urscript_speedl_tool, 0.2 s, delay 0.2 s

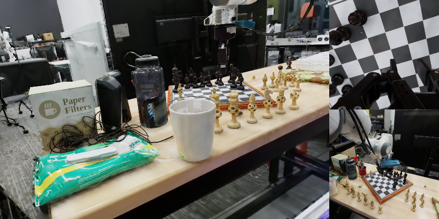R 216 149 834, -2 100 0, -34 -1 -94, 36. Camera 266, -3 33 94, 100 9 0

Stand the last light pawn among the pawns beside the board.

speedl(in_tool([-0.114, 0.074, 0.001, 0.00, -0.02, -0.05]), a=5)
rq_move(152)
